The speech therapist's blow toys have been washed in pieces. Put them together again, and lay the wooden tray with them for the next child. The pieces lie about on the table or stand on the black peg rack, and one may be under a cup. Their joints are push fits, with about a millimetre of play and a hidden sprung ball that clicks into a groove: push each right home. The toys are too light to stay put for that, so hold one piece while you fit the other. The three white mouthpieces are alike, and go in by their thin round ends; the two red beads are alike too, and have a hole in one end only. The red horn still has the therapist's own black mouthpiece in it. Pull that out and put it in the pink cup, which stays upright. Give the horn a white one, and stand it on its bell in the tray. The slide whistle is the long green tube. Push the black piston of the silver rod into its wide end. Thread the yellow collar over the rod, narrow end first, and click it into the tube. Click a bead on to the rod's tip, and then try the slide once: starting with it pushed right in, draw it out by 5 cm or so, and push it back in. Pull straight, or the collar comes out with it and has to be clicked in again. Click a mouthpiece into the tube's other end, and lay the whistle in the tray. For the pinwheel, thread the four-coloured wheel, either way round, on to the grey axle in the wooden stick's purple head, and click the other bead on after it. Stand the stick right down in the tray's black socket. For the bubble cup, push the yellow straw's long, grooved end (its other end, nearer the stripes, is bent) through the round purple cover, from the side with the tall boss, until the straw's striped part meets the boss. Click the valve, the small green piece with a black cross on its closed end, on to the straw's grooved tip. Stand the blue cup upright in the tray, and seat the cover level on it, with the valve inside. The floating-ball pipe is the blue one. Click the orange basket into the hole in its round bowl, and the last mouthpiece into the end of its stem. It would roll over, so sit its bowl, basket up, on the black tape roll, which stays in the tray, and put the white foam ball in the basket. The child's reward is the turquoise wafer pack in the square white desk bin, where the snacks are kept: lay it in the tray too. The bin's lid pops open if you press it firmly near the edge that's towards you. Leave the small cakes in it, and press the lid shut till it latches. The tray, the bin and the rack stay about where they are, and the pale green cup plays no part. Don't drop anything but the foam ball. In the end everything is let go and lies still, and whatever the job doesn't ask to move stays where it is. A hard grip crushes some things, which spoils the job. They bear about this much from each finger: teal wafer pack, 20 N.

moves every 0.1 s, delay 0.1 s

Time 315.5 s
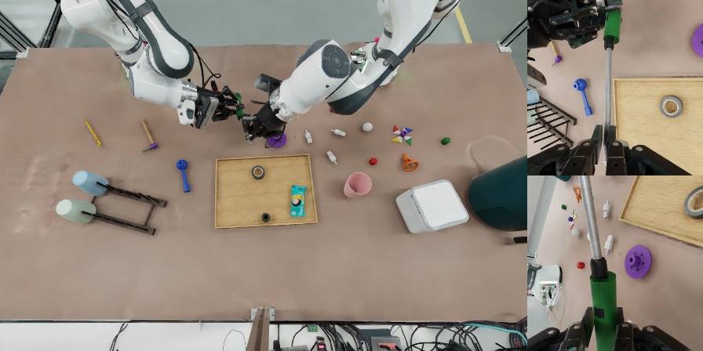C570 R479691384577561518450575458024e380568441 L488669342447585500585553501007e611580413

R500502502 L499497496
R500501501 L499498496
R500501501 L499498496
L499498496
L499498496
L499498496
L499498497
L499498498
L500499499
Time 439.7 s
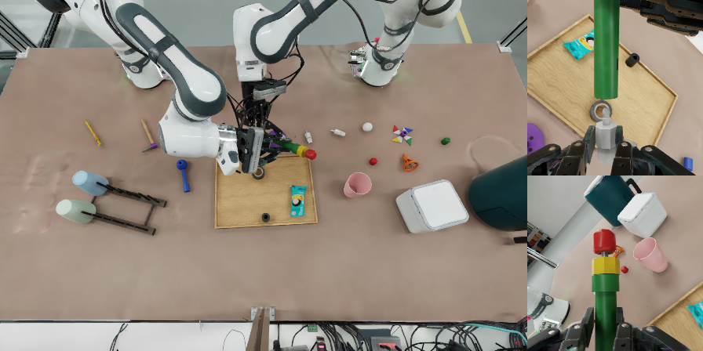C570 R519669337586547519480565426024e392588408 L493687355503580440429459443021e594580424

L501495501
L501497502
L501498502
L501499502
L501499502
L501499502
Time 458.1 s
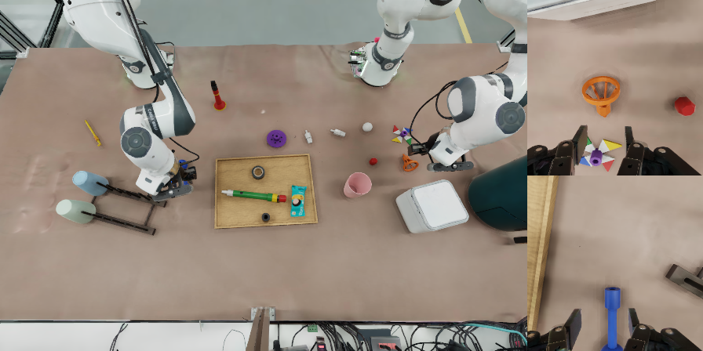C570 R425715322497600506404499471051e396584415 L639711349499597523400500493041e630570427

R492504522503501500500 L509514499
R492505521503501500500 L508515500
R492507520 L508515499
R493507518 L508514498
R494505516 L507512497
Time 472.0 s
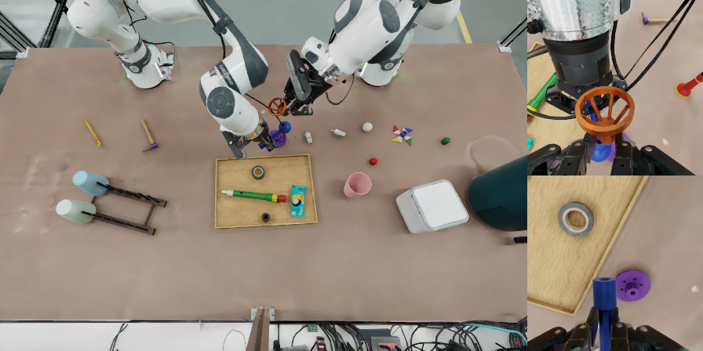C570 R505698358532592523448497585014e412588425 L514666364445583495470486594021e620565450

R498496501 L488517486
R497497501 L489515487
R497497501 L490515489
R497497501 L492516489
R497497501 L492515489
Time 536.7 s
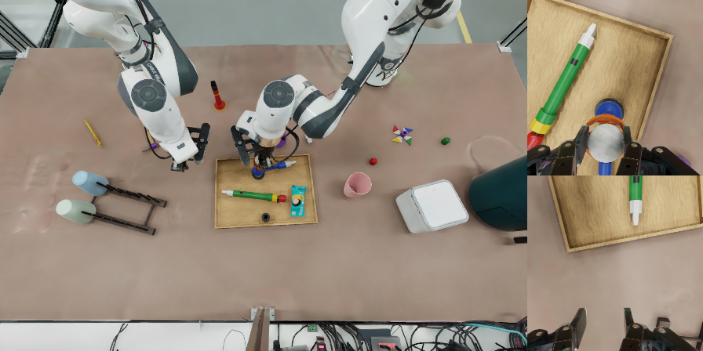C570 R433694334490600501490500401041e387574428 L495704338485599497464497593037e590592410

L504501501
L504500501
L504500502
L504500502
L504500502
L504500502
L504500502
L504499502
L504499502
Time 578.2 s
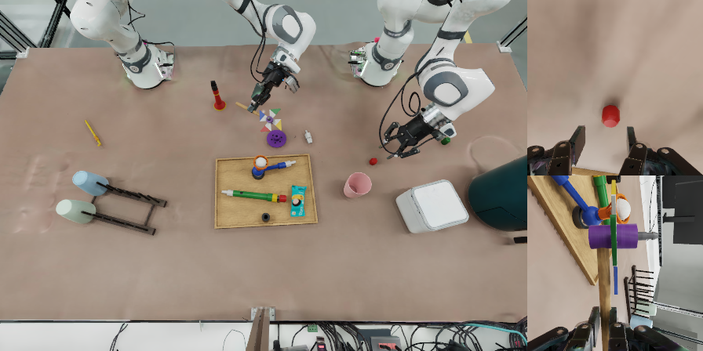C570 R486694385442544431479411461011e428598440 L614719352452585477544500410045e628569432

hold
hold
hold
L497507497500506500500
L492515493500511500500
L491515493501511500500
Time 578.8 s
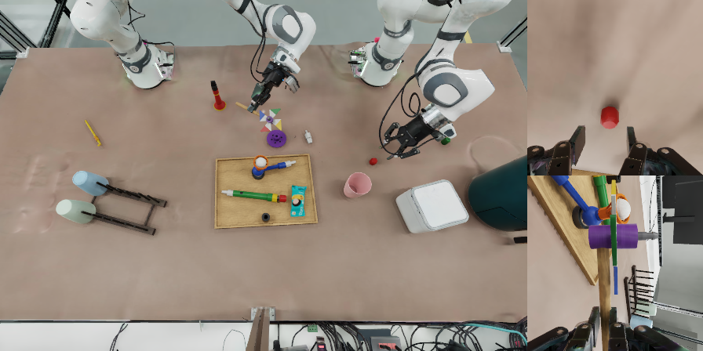C570 R486694385442544431479411461011e428598440 L614719351452585477542499409045e627569431

L490519493501511500500
L490520495502511500500
L491517497502510501500
L491515497501507501500
L493512498501505501500
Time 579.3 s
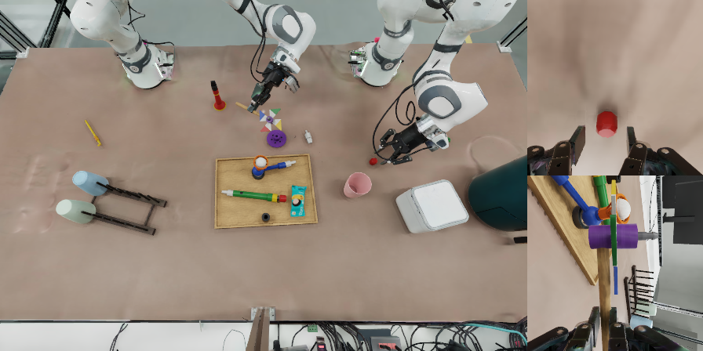C570 R486694385442544431479411461011e428598440 L611726349451585483531499405045e625572423

L493510499501503501500
L494505500
L494504499
L494504499
L495503499
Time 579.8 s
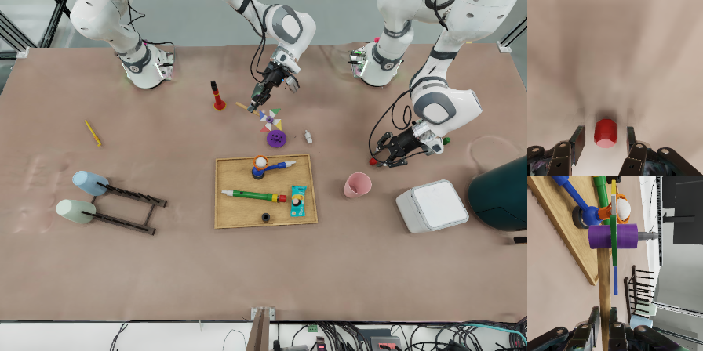C570 R486694385442544431479411461011e428598440 L609729348451586485528499404045e623575418

L495504499
L495504499
L495503499
L496501500
L497500500
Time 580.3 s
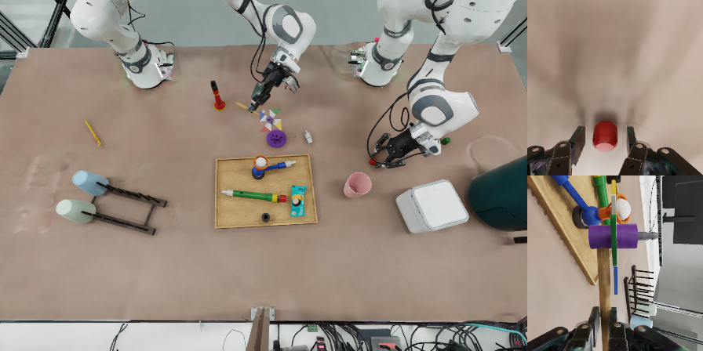C570 R486694385442544431479411461011e428598440 L608731348450585485528499404045e622576417

L498499500
L498498500
L498498500
L498498500
L498498500
L498498500
L498498501
L499498501
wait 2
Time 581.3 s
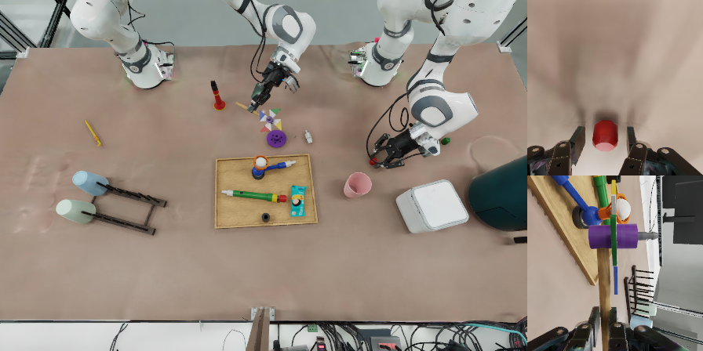C570 R486694385442544431479411461011e428598440 L607731348450585485528500404045e622576416

hold
L500499500500500501460
L500499500500500500460
L501499500500500500460
L501499500500500500474
L501499500500500500474
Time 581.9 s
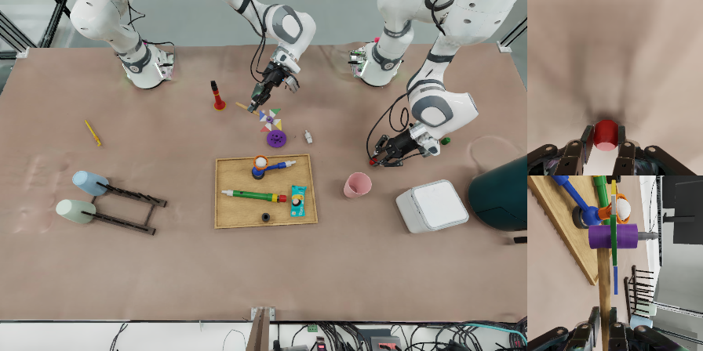C570 R486694385442544431479411461011e428598440 L607731348449585485528500404026e622576416

L501499500500500500474
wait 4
L500489500
L500479501
L490468502501502499490
L479458506503505499490
L474456508503505499490
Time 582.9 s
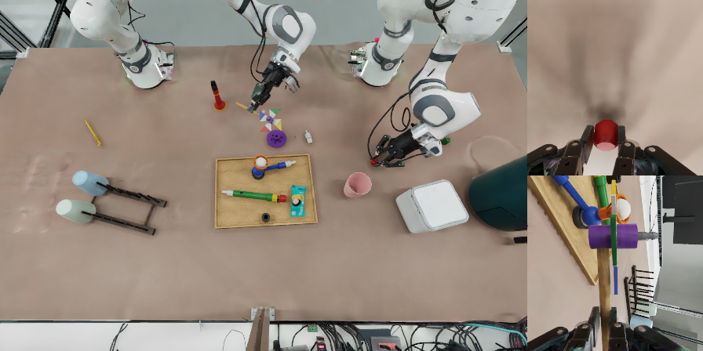C570 R486694385442544431479411461011e428598440 L607728347450585486527500404026e623575418

L465458512504506499490
L460463517505507498490
L456467520506509497490
L467475518505507497490
L466476517505507497490
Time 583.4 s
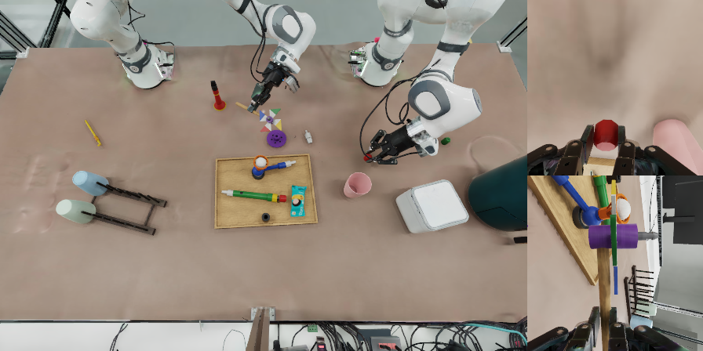C570 R486694385442544431479411461011e428598440 L595717347449586494519504402026e623571427

L465476516505507497490
L460474515506508496490
L468477511504506497490
L466476509504507497490
L465476509504507497490
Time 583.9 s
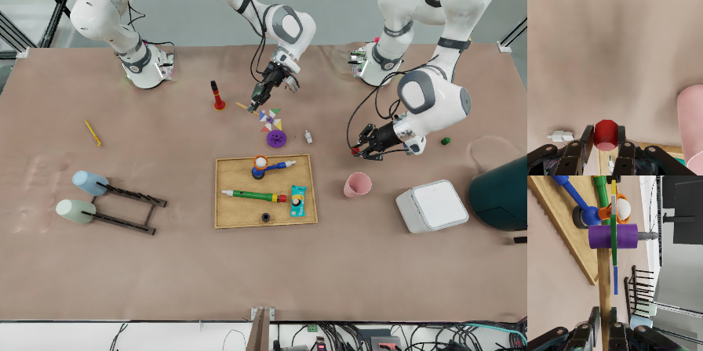C570 R486694385442544431479411461011e428598440 L582710350451587504510510401026e622569431

L460474510505508497490
L468478508504506497490
L466477508504507496490
L466477509504508496490
L461475509505509496490
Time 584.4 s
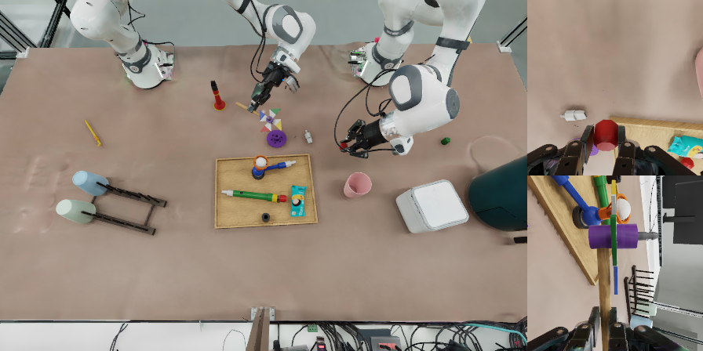C570 R486694385442544431479411461011e428598440 L569704352452587513501515401026e620569432

L470480507504506496490
L468480506504506496490
L467481507504507496490
L462480507505508495490
L470486504504507495490
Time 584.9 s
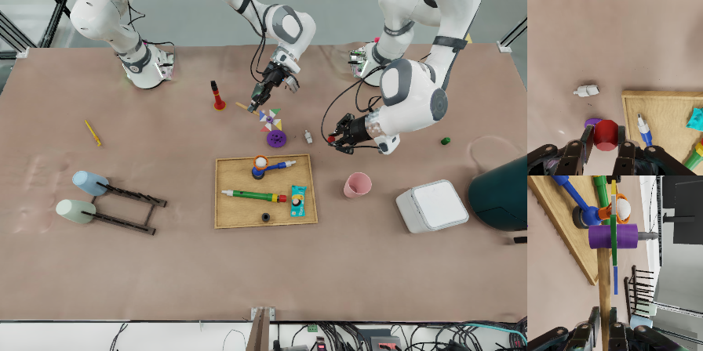C570 R486694385442544431479411461011e428598440 L556696355453585522492520402026e618569433

L467487503504507495490
L466489503505507495490
L461488503506508495490
L469492501504507494490
L467491500504507494490
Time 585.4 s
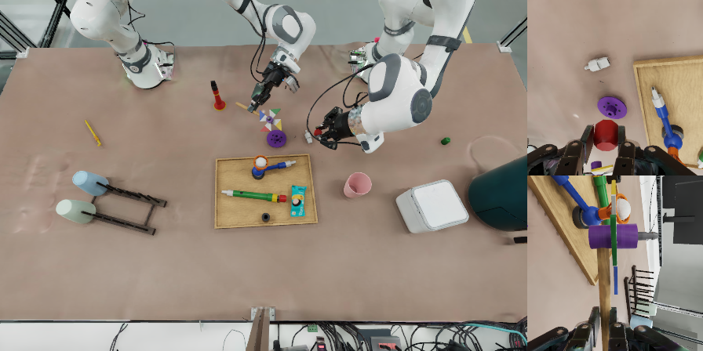C570 R486694385442544431479411461011e428598440 L543689358455584531482526405026e615570431

L465490501504508494490
L460487502505509495490
L468491500504506495490
L467491499504507495490
L465490500504507494490
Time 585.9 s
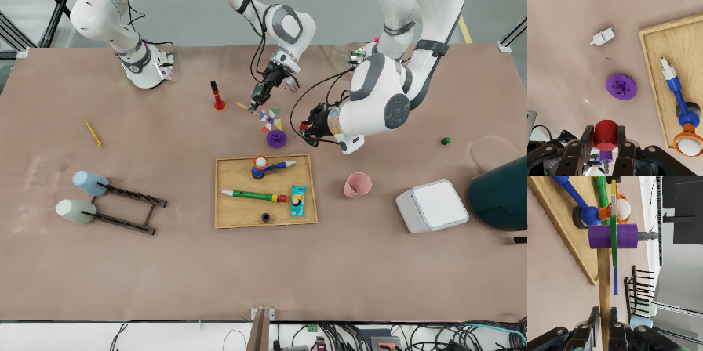C570 R486694385442544431479411461011e428598440 L531683360458582540474531409026e610573427

L460487501505508494490
L468491500503506494490
L466491500503507495490
L465491500503507495490
L460488502504508495490
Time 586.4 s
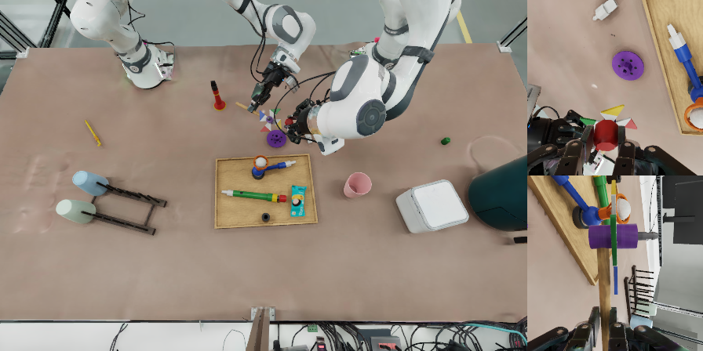C570 R486694385442544431479411461011e428598440 L518677361461579548466536413026e605577421

L458489502504508495490
L460492502504508495490
L465497501503507494490
L477501498501504494490
L484508499500503494490
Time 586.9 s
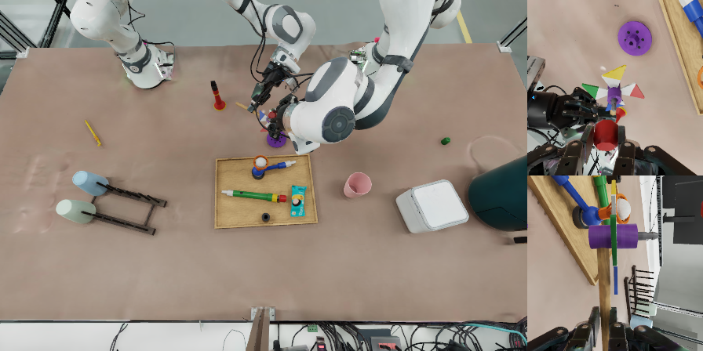C570 R486694385442544431479411461011e428598440 L505671364466575557457542420026e598583416

L489511502499502494490
L492512504499501494490
L494512505499501495490
L497512504498500495490
L498513503498500495490
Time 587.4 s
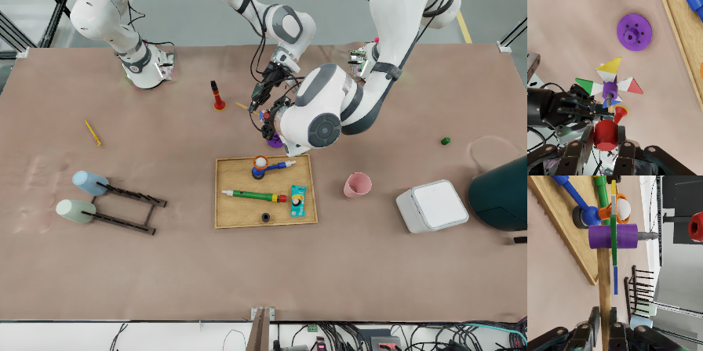C570 R486694385442544431479411461011e428598440 L502673365468574559455543422026e596586413

L499512502498500495490
L499513503497500495490
L500514504497500495490
L500513504497500496490
L500511504497500496490
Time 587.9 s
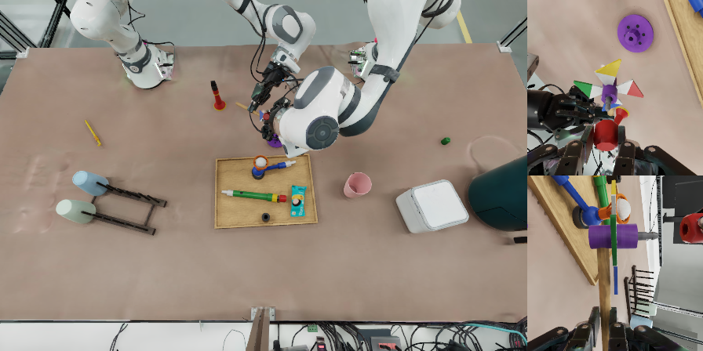C570 R486694385442544431479411461011e428598440 L502675365468573560456544422026e595587413

L500510503497500496490
L499508502496500496490
L499508502496500496490
L499508502496500496490
L500508502497500496490
L500507502497500496490
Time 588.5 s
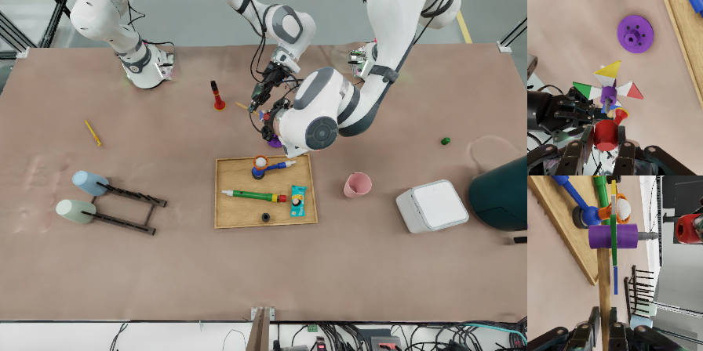C570 R486694385442544431479411461011e428598440 L502676366468574560456544422026e595587413

L500507502497500496490
L500507502497500496490
L500507502497500496490
L500507502497500496490
L499505502498499497490
L500502502
hold
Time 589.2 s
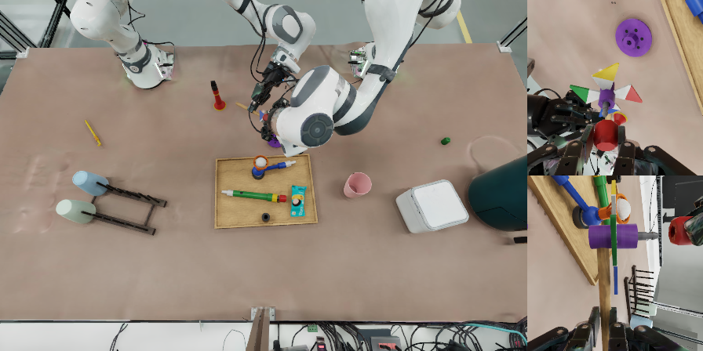C570 R486694385442544431479411461011e428598440 L501678366470576558457544421026e595587413

L502500500
L502500500
L502500500
L502500500
L502499500
L502499500
L501499501
L501498501
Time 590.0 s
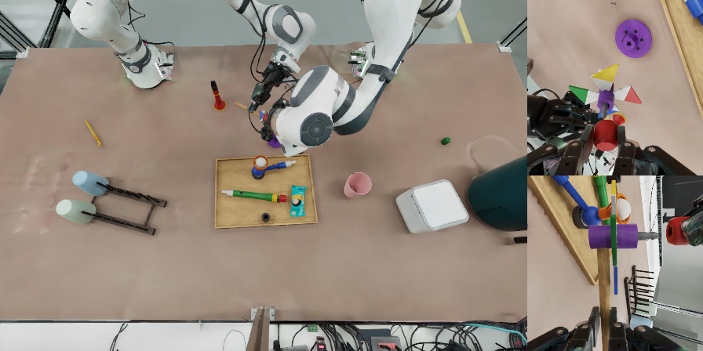C570 R486694385442544431479411461011e428598440 L501678366471576558458544421026e594587413

L501498501
L501498501
L501500503
L502501505
L502502507
L502502509
L502501508
L503500507
L503499506
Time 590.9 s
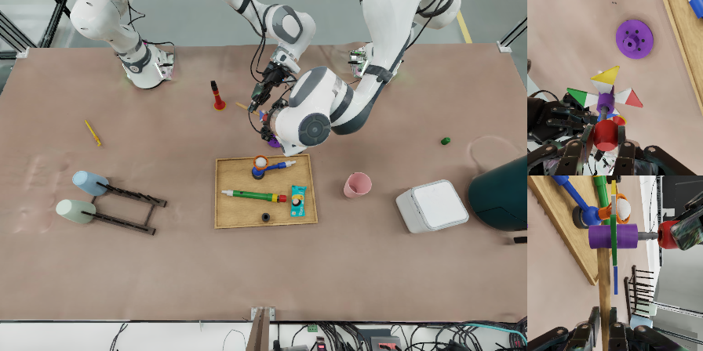C570 R486694385442544431479411461011e428598440 L501680368471576558458544421026e594587413

L504498505
L504497504
L504496504
L503496504
L503496504
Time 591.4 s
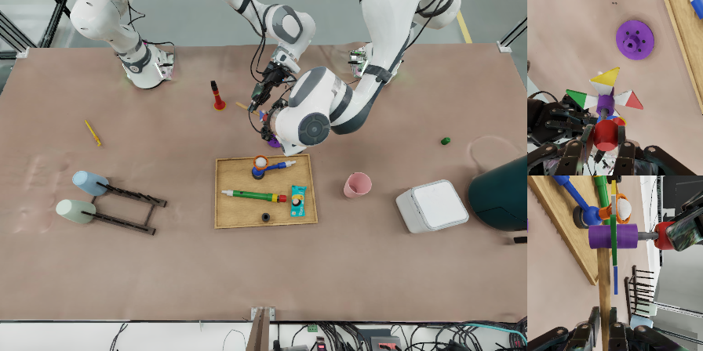C570 R486694385442544431479411460011e428598440 L501681368471576558458544421026e594586414

L503496504
L503496504
L503496504
L503496504
L502497503
L501497501
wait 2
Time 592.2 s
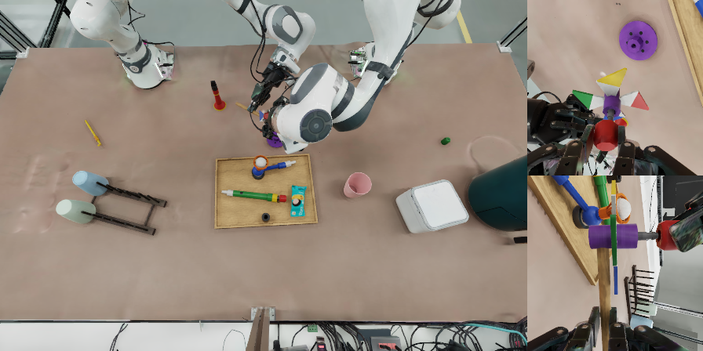C570 R486694385442544431479411460011e427598440 L502680369471576558458544421026e595585415

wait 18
L498500500
L497500499
L497500499
L497500499
L497501499
L497501500
L497501500
L497501500
L497501500
L497501500
L497501500
L498501500
L498501500
L498501499
L498501499
L498501499
L499502499
L499502499
L499502499
L499502499
L499502499
L499502499
L499502499
hold
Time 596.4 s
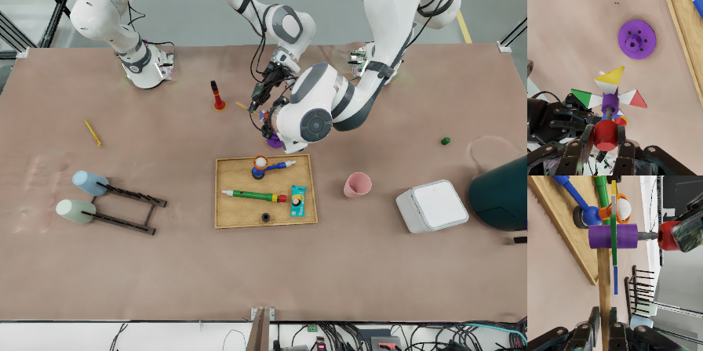C570 R486694385442544431479411460011e427598440 L502680369471576557458543421026e595585415

hold
hold
hold
hold
hold
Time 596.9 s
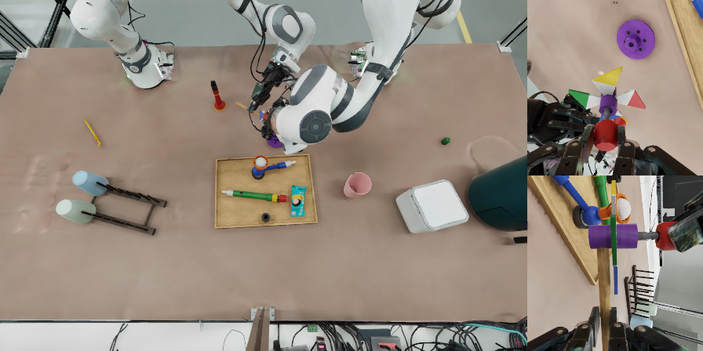C570 R486694385442544431479411460011e427598440 L501681369471576558458544421026e595586414

hold
L501500502
L501502502
L502504503
L502506504
L503509505
L504511507
L504513508
L504515509
L503513507
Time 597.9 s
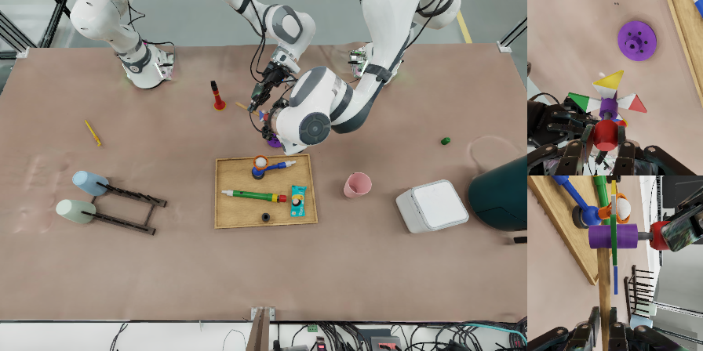C570 R486694385442544431479411461011e427598440 L502682369471576558458545421026e594586414

L503513507
L503512507
L502512507
L503513508
L503513508
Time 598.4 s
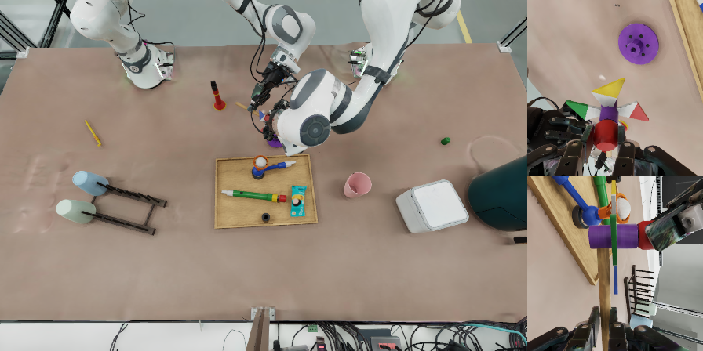C570 R486694385442544431479410461011e427598440 L503685370471576559458545421026e594586414

L503513508
L503512507
L504511507
L504511507
L504510507
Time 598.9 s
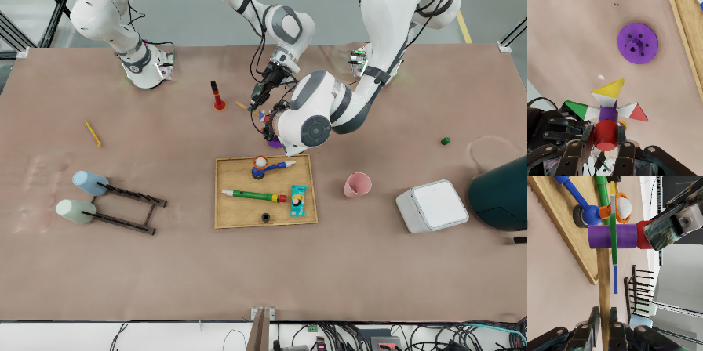C570 R486694385442544431480410460011e428598440 L503686370470576558458545421026e594586414

L504510508
L504510508
L504510508
L504510508
L503507506
L503504504
R500499498 L502500501
R500499498 L501497499500500500490
R500499498 L501497499500500500514
R500499499 L502497500500500500513
L502498501500500500513
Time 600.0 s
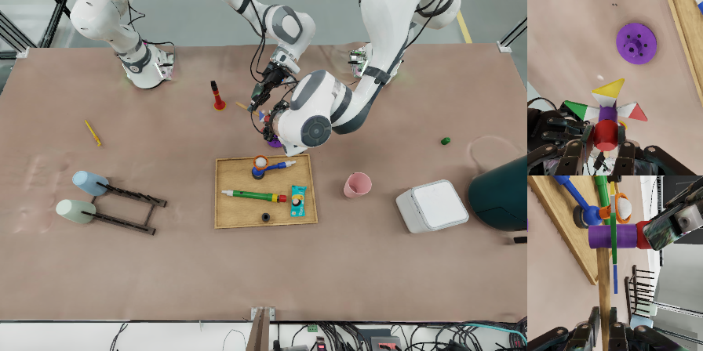C570 R486694385442544431479411460011e428598440 L502686370470576558458544421030e594586414

L502498501500500500505
R497503501 L502498501
R496505501 L502498501
R496505501 L502498501
R496505501 L502498501
R497505501 L502498501
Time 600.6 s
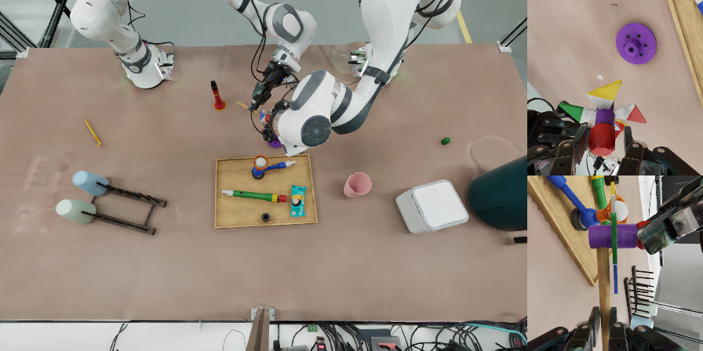C570 R487693385443544431478411461011e427597440 L502686370470576558458544421039e594586414

R498504501 L502498501
R500502500 L502498501
L503494498
L505490495
L507484490
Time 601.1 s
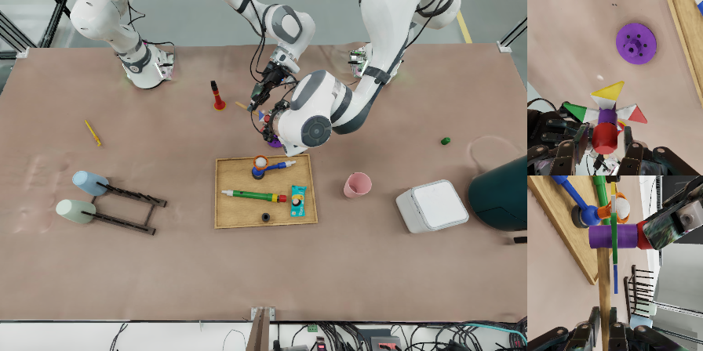C570 R486694385442544431479410461011e427597440 L503686370470576558458544421039e595586414

L509478487
L510474484
L511472482
R501492500 L508473479503497503500
R501482500 L505475476507492506500
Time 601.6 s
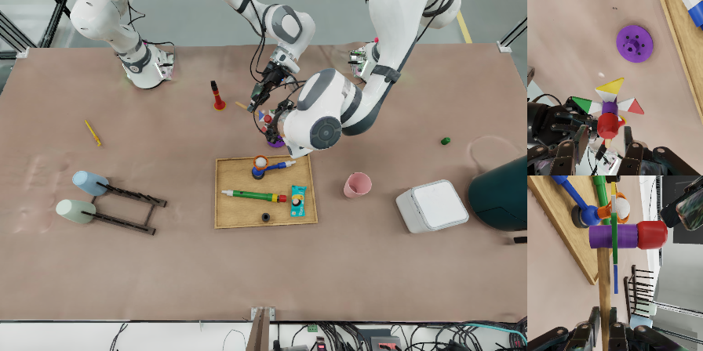C570 R486694385442544431479410461011e427597440 L505679365468575558458544421039e597585413

R495475497497500496490 L501476474510488510500
R488468495495501492490 L500478473512487512500
R479472493491502487490 L498479473513487513500
R470479490488503482490 L496480474513487514500
R465489488487503479490 L492482475514488514500
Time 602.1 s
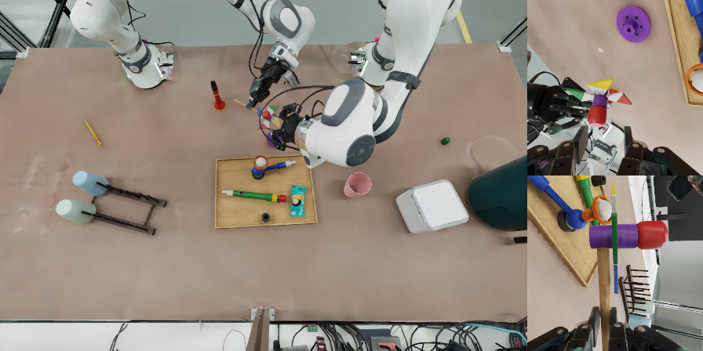C570 R484687384444543430472410467011e424593441 L506669356449562559465548420039e601585410

R462495487487503477490 L489484476514488514500
R462498487487503477490 L485492486511492510500
R462499486487503476490 L480500494507496507500
R469500483488504476490 L479505503504500504500
R476502480488504475490 L479506506502501502500
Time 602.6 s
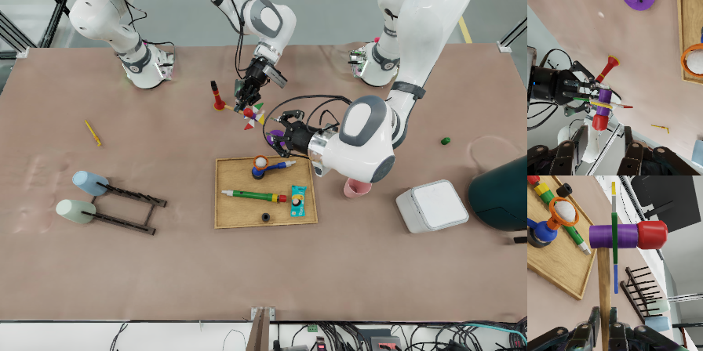C570 R474687379451544424448416485011e414584442 L504665350434547559469554422039e604587407

R492502480489504475490 L482507504
R506502481489504475490 L485507502
R517502484490504475490 L488506499
R522501487491504475490 L491506498
R518501491494503481490 L492505497
